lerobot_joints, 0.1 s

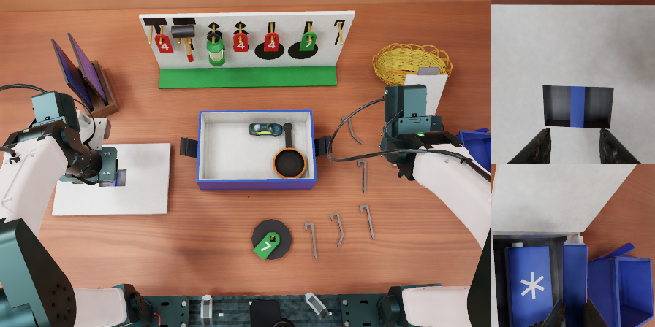R joints 4 91 47 -17 38 -12, 349 -334 102, 42 -59 -69, -7 -77 63, 13. L joints 15 92 55 -45 0 15, 286 332 69, 14 4 -99, 2 -100 -4, 33. Camera 56 26 795, 32 1 -95, -1 -100 -1
{"right_j1.pos": 3.5, "right_j2.pos": 90.7, "right_j3.pos": 47.3, "right_j4.pos": -17.0, "right_j5.pos": 38.4, "right_j6.pos": -12.1, "right_grip.pos": 13, "left_j1.pos": 15.3, "left_j2.pos": 92.3, "left_j3.pos": 55.2, "left_j4.pos": -44.6, "left_j5.pos": -0.3, "left_j6.pos": 15.4, "left_grip.pos": 35}

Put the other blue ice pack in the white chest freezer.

{"right_j1.pos": 3.4, "right_j2.pos": 91.0, "right_j3.pos": 47.3, "right_j4.pos": -16.8, "right_j5.pos": 38.3, "right_j6.pos": -12.0, "right_grip.pos": 0, "left_j1.pos": 15.3, "left_j2.pos": 92.3, "left_j3.pos": 55.2, "left_j4.pos": -44.6, "left_j5.pos": -0.3, "left_j6.pos": 15.4, "left_grip.pos": 34}
